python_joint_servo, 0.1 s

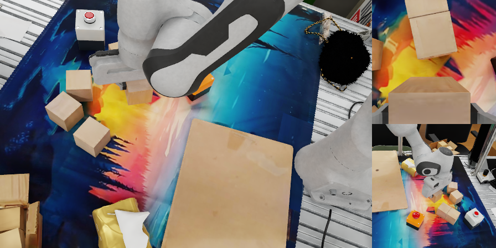R joints 3 18 -1 -133 -1 151 103, 521 20 104, 0 -1 -100, -82 -57 1, 58. Camera 372 437 737, 1 -49 -87, -93 -32 17
arm.servo_j([0.053, 0.317, -0.014, -2.325, -0.013, 2.635, 1.800])
arm.gripper.move(0.058)

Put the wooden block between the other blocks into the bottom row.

arm.servo_j([-0.005, 0.316, 0.007, -2.348, -0.019, 2.669, 1.612])
arm.gripper.move(0.017)
